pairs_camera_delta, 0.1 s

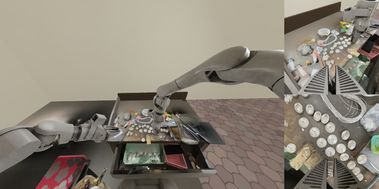R 119 319 684, 1 84 55, 74 -38 56, 18. L -167 246 557, 52 31 79, 69 39 -61, 19. Base. Camera 662, -2 -84 -55

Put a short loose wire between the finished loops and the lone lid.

R: position x=+1 y=-9 z=-6 grip=-2 | L: position x=+0 y=+0 z=+0 rotation rx=+0.1 ry=+0.1 rz=+0.0 grip=+1 | base forward=+0 left=+0 turn_left=+0.0
